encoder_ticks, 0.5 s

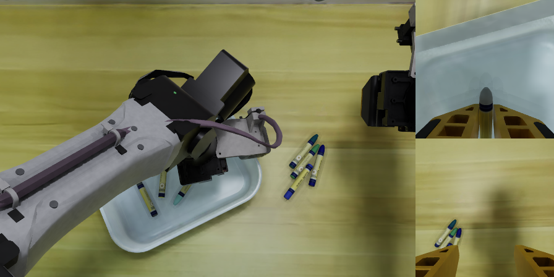R joints -4 84 69 -57 -1 -4, 322 -247 159, 33 0 -94, 1 -100 0, 45. L joints -39 107 68 -44 5 38, 271 0 32, 5 -13 -99, -97 -24 -2, 9. Camera 134 -21 647, 26 3 -96, 4 -100 -2
2003,3001,2839,1402,2038,2004,45,1609,3266,2823,1544,2102,2479,9

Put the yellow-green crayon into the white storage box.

2003,3001,2839,1402,2038,2004,46,1614,3283,2814,1573,2119,2481,0
